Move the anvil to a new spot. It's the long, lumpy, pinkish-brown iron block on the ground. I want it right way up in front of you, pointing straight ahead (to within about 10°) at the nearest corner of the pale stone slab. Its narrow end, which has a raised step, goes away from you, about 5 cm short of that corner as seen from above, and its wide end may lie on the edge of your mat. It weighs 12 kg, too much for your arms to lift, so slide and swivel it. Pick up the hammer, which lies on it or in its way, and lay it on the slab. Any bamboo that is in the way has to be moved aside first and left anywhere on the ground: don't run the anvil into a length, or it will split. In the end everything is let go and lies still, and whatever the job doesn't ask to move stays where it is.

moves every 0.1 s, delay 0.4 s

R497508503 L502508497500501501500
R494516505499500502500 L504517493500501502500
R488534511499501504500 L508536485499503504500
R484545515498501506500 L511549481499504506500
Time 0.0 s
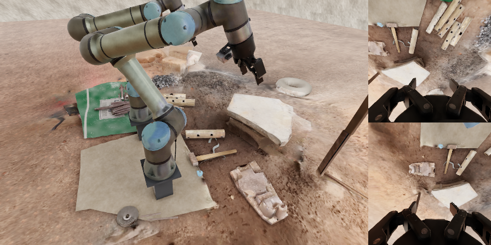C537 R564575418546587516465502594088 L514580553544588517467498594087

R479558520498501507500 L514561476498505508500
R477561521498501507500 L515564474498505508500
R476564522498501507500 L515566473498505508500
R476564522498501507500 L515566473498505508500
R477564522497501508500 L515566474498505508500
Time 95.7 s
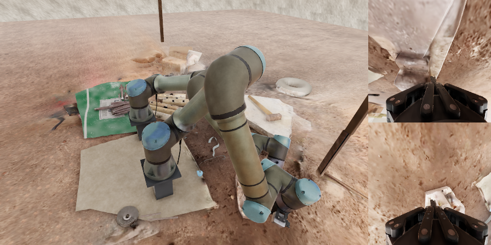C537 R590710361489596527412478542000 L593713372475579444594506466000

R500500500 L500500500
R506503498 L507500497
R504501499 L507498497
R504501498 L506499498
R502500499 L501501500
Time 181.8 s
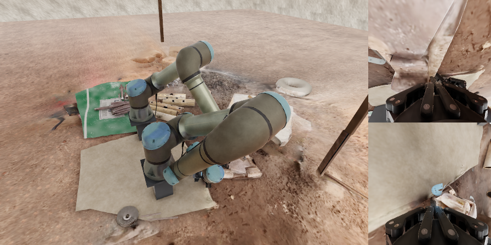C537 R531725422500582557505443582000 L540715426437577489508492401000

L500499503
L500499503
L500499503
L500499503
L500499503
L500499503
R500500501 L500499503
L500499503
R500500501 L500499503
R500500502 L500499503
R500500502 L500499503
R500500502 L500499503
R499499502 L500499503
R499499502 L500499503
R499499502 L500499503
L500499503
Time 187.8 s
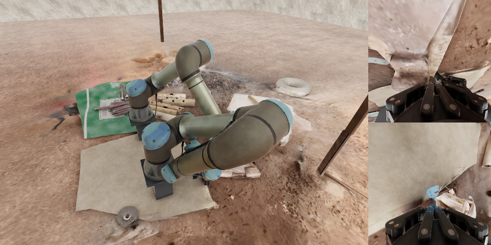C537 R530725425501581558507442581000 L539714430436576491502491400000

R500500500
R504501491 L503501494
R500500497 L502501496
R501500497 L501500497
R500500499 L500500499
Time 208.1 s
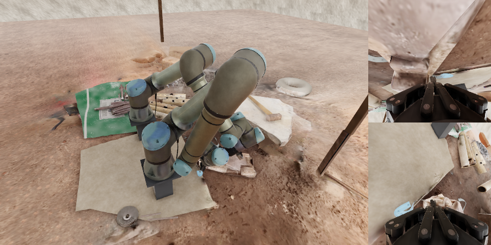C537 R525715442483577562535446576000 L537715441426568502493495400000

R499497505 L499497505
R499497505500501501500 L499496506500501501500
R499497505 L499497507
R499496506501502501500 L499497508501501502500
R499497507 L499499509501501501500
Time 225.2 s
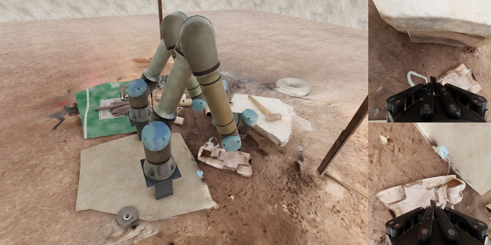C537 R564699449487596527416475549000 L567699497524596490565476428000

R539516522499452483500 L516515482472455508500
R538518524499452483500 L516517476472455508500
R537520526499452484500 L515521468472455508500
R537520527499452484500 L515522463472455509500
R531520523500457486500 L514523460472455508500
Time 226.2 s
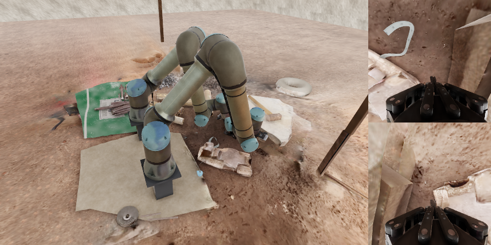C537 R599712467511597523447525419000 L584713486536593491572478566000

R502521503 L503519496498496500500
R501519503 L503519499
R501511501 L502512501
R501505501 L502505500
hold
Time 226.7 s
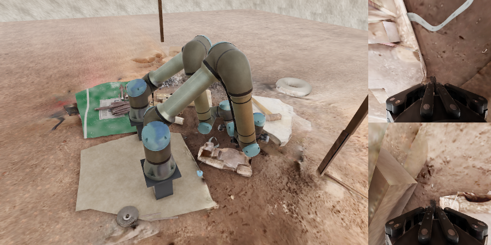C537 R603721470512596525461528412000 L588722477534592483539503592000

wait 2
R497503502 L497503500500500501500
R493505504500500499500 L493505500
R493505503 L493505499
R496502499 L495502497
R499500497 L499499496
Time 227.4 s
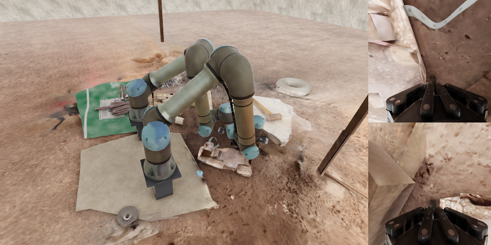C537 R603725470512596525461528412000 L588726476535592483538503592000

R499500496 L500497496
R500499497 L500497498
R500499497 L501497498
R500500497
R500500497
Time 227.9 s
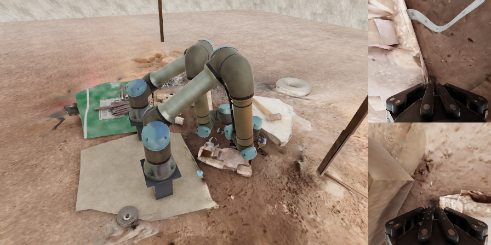C537 R601726471513596525462528412000 L587728476534592483538503592000

R500500497
R500500497
R500500497
R500500497
R500500497
R500500497
R500500497
R500500497
R500500497
R500500497
R500500498 L500499499
R500500498 L499499498
L499499498
L499500498
L499500498
L499500498
L499500498
L499500498
L499500498
L499500498
L499500498
L499500498
L499500498
L499500498
L499500498
L499500498
R501500498499500501500 L501498497
R501499497 L502496496
R501499496497501502500 L502496495
R500499494497501502500 L502496494500502500500
R500499493496502503500 L501497493
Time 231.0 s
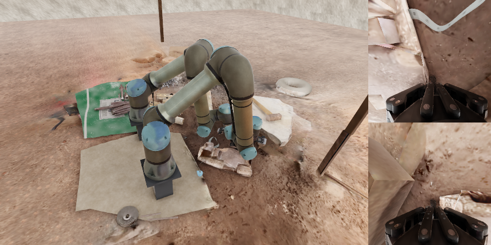C537 R601726471513596526462528412000 L587727475534592483538503593000

R500499491496501503500 L500497492500503500500
R500499490495502504500 L500498492500503500500
R500499490495502504500 L499498492500503500500
R500500500500500500500 L500500500500500500500
R500500500500500500500
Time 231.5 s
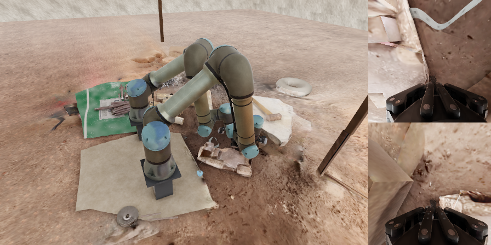C537 R601725470510597523460524412000 L587725474534593483539503592000

R500501507 L500501502
R500501504 L499503507
R501501505 L499503508
R501501502 L500503508
R501500502 L499503504
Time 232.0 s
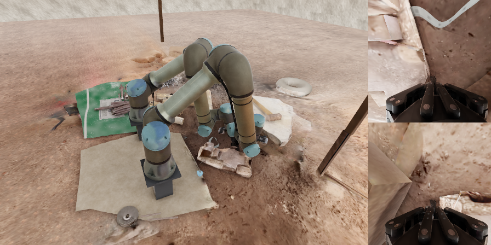C537 R602725469508598520459522411000 L588725473534593483540502592000

L499503503
L499502502
L499502502
L499502502
L499502501
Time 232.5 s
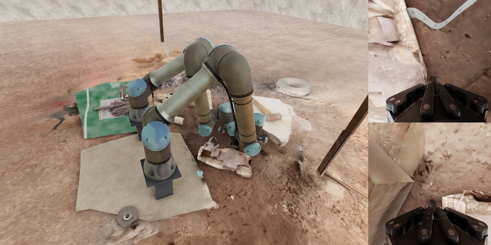C537 R602725471508598520459522411000 L588725475534593483540502592000

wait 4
R499502499501500499500 L498505500
R498503497503500497500 L495511499
R498503496503500498500 L495509497
R497502496 L497503496
R498501497 L500498496
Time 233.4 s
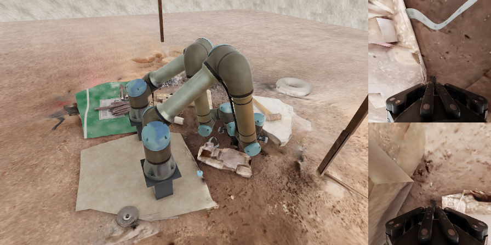C537 R602725471508598520459521411000 L588725475534593483540502592000

R498500496 L501497496
R499499496499500500500 L501496496
R499499495498500501500 L501496495500501500500
R499499494497501503500 L501495494500502500500
R499499492496502504500 L501495492500503500500
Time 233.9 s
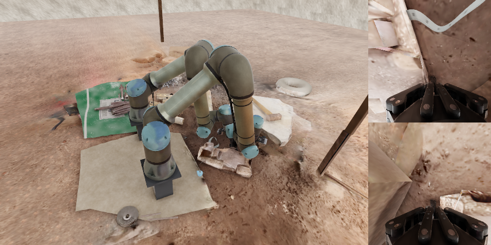C537 R601726470510597522460524412000 L586728475533593483540502592000

R499500491496502504500 L501495491500503500500
R499500491496502504500 L502495491500503500500
R498501491496502504500 L501495490500503500500
R500500500500500500500 L500500500500500500500
R500500500
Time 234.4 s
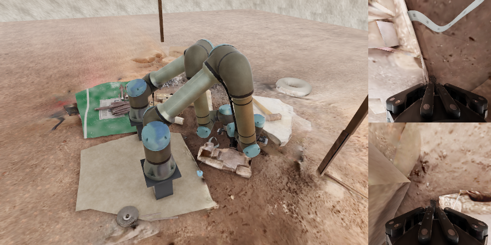C537 R601725469507598520458521412000 L586728474532593484541501591000

R500500503 L501502506
R498501500 L500501505
R499501500 L501501504
R499501501 L501499501
R500501502 L502499501
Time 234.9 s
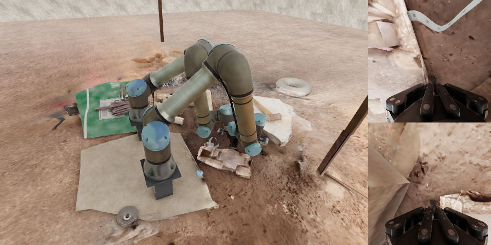C537 R601725468506598518458519411000 L586728474532593484542501591000

R500501502 L501499501
hold
hold
hold
hold
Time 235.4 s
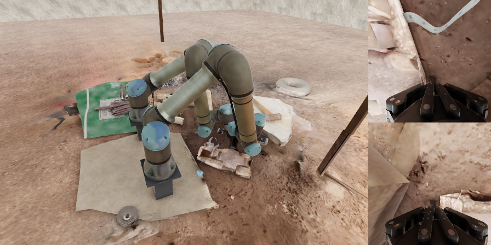C537 R601725468506598518458519412000 L586728475532593484542501591000

R501502501501500498500 L502499496
R502504502503500496500 L502498493498500499500
R500504500503500497500 L502498492
R499502498 L500499495
R498500497 L499500497
R499499497 L499499497
R499499496 L500498497
R500498496 L501497496
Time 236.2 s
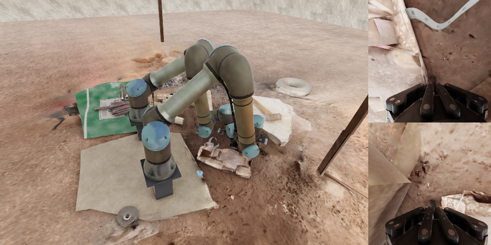C537 R601726469509597521458523412000 L587727474533593482542502591000

R500498496499501501500 L501497495
R500498495498501502500 L501497494
R500498493496502503500 L501496493500502500500
R500498492496501504500 L500496492
R499498492495502504500 L500496492501503500500
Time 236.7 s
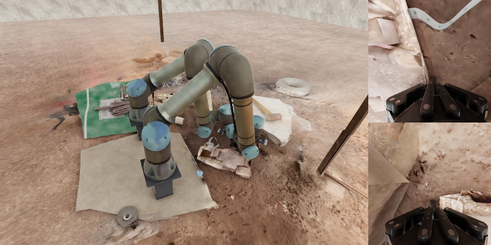C537 R601726468509597521458523412000 L587727473533593483542502591000

R499499492496501504500 L500496491500503500500
R499499491496502504500 L500496491500503501500
R499500491496501505500 L500497490500503501500
R499500490496502505500 L500497490
R499500490495501504500 L500497490500503500500
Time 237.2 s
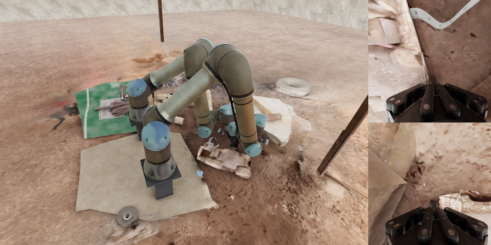C537 R601725467504598517456517412000 L587727472532593484543501590000

R500500500500500500500 L500500500500500500500
R500500500500500500500 L500500500
R501501506 L500500504
R501501504 L500500504
R501500504 L500500503
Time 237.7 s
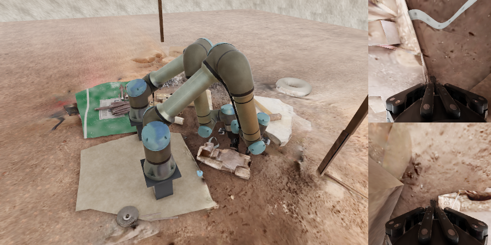C537 R600725465498599513454511412000 L586726471530594484546500589000

R500500502 L500500502
L500500502
R501500501 L500500501
hold
hold
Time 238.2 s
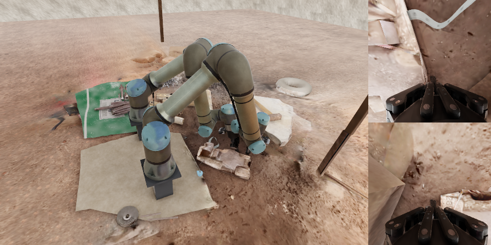C537 R601725466499599513453511412000 L587726472531594484545501589000

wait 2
R501502499502500496500 L500503499499500499500
R502504497504500492500 L500506497497499499500
R500503497504500493500 L499506496
R499501497 L499504497
R498499498 L500500497
R499499497 L500499497
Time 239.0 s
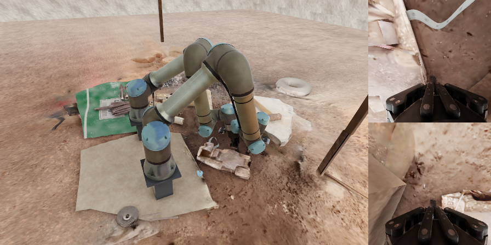C537 R601725467501599515454514412000 L587726472531594483545501589000

R499498497 L501498497
R500498497 L501497496
R500498497500500501500 L501497496
R500498496 L501497495500501499500
R500498495498501502500 L501497495
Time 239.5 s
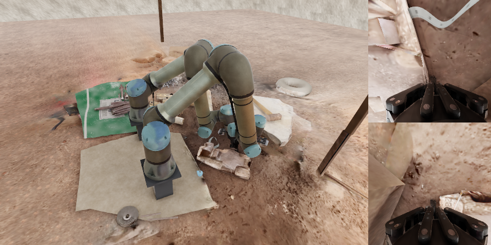C537 R601726466505598517455518413000 L586727471531593482544502590000

R500498495498501502500 L501496494500502500500
R499499494497502502500 L500497494
R499499494 L500497494500502500500
R499499494498501502500 L500497493
R499499494498501502500 L500497493500502500500
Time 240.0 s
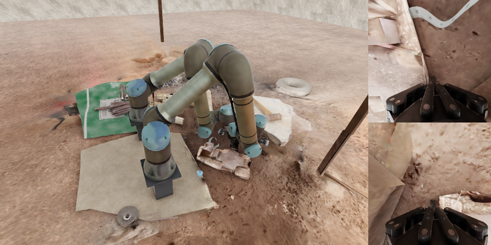C537 R601726465504598517454517413000 L587727471532593483545502589000

R499500494498501503500 L500497493
R499500494498501502500 L500498493500502501500
R499500494498501502500 L500498492
R498500493498501502500 L500498492500503500500
R498500493497502503500 L500498492
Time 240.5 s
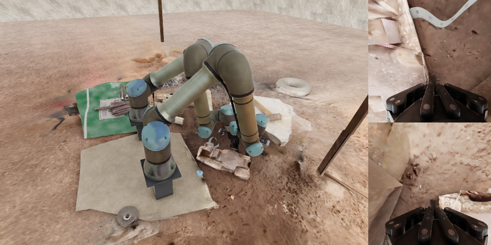C537 R600725464501599515453514413000 L586726470531594483546501589000

R498500493497501503500 L500498492
R498500493497501503500 L499499492500502501500
R500500500500500500500 L500500500500500500500
L500500500
R501501506 L501501506
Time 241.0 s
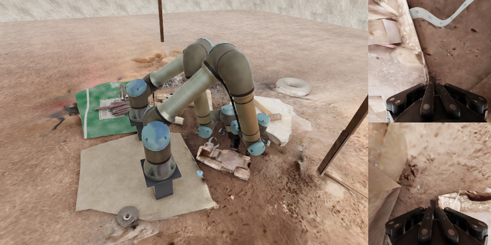C537 R600725463499599513451510413000 L586726469530594483548500588000

R500501505 L501501505
R501500505 L500502506
R501500502 L500501502
R501500502 L501501502
R500500502 L501501502
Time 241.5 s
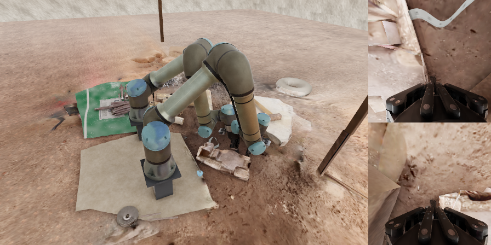C537 R600725463498599512451510414000 L586726470530594483548501588000

hold
hold
hold
hold
R501502499501499499500 L500505496
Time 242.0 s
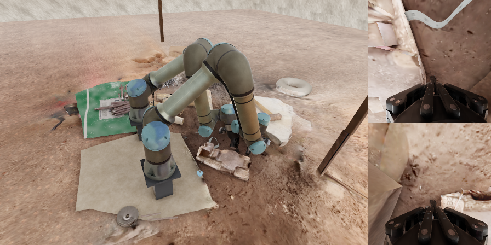C537 R601725464498599512451510414000 L587726472530594483548501588000

R501505498502499497500 L500508493
R500504497502499497500 L499507493
R498502497 L499502496
R498500497 L500499497
R499499497 L500499497
R500499497 L501498497
R500499497 L501497496
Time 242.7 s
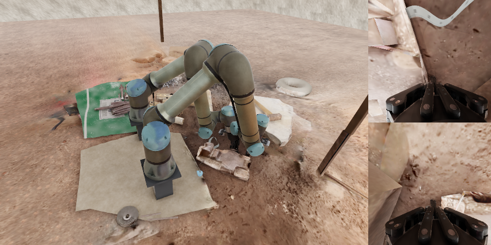C537 R601726464501599514452513413000 L586728470530594483548501588000

R500499496499500500500 L501496495
R500498496499501501500 L501496494
R499498495 L500496493499502500500
R499498494498502502500 L500496492
R499499492498502502500 L500496491499503501500
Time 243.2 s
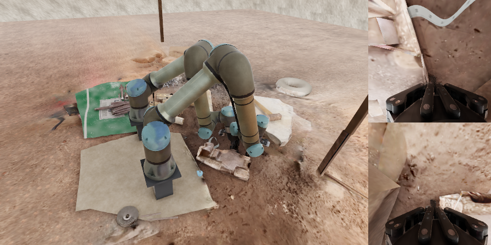C537 R600726463501599514452513413000 L586728469530594484548500588000

R499499492498502503500 L500496491
R499500492498502503500 L500496491500503501500
R499500492498502503500 L500497491500503500500
R499500492498502502500 L500497491500503500500
R499499492498502502500 L500497491500503500500
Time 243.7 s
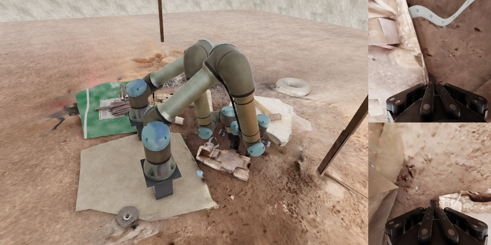C537 R600726462498599513450510414000 L586728468529594483549501587000

R499499492498502502500 L499497491
R499499492498502503500 L499497491500503501500
R499500493498501502500 L499497491
R499500493498501502500 L499497491
R499500494 L499497492
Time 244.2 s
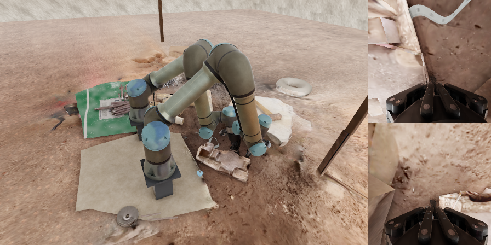C537 R600726460495599511448507415000 L586728467527595483552500586000

R499500495 L499498493
R499500496 L500498494
R499500497 L500498494
R499500497 L499498494
R499500497 L499498494
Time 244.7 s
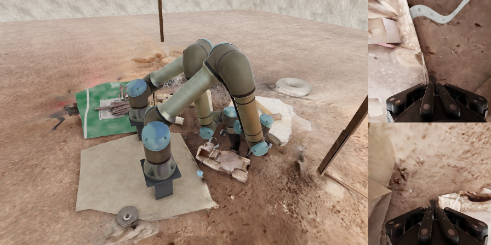C537 R599725458493599509446504416000 L586727466526595484553500585000

R499500497 L499498494
R499500497 L499498494
R499500497 L499498494
R499500497 L499498494
R499500497 L499498494
R499500497 L499498494
R499500497 L499498494
R500500499 L500499498
R502499502 L501501501
R503487503 L499489506
R503474504 L496478510
R489464493497500501500 L479464515495502503500
R475463484495500503500 L465461517489503507500
R456470471491499505500 L450460519484503510500
R449476465490499505500 L445462518483502511500
R441481461488498505500 L438466512482502512500
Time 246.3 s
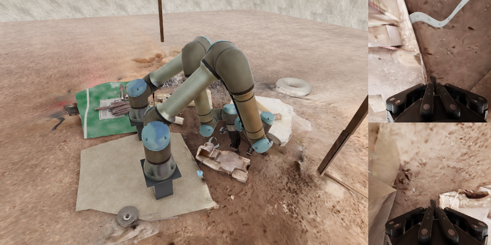C537 R600720459492599508446503416000 L585723468526595482554501584000

R440481463488499505500 L436468506481503513500
R436483474492498507500 L434476491491501509500
R432485485496499509500 L435482481501499505500
R431490504506499511500 L438492467508497502500
R431494517512500513500 L442497462508497502500
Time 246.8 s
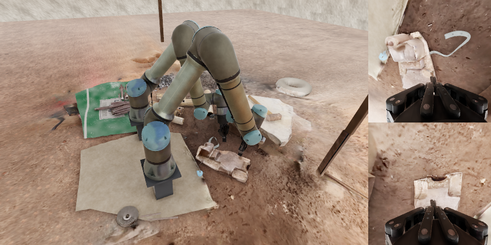C537 R579708445485599494448486416000 L561706475509590458555531578000

R437498526516501512500 L449503461508497502500
R442499527515501512500 L455504465507498502500
R457506520511501508500 L470511476505498501500
R470512513508500506500 L480515483
R485520505503500502500 L491521492
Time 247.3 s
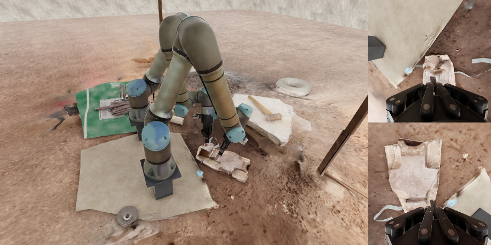C537 R548703444469595497452482414000 L532701464502592460550534580000

R491523502 L493523495
R496523499 L497523499
R497521498 L499521498
R498513498 L500513499
R499506499 L500505499
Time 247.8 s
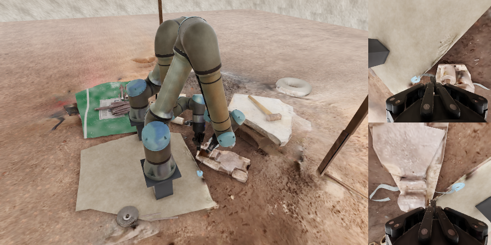C537 R532708451459591510453489413000 L521707454502594465548530583000

hold
hold
hold
R500504502 L502502502
R501507504 L504504503
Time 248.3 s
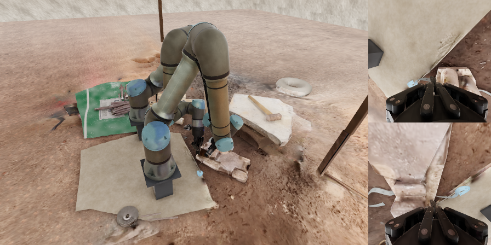C537 R532714451459591510453489413000 L520714454502594465548530583000

R502506505 L505503504
R502501505 L503500504
R503498504 L503499505
R503497504 L504498506
R503497502 L504499505
R500500500 L500500500500500500500
R500500500 L500500500
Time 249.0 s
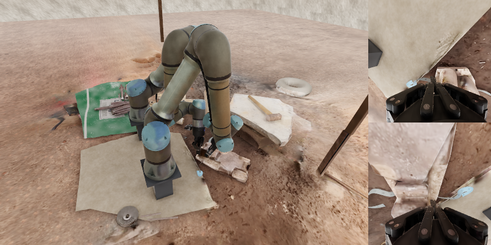C537 R532716453459591510453488413000 L521714455501594465548530582000

L498501497
L496503495
R500499499 L496503496
R499499498 L496502496
R499499498 L498501498
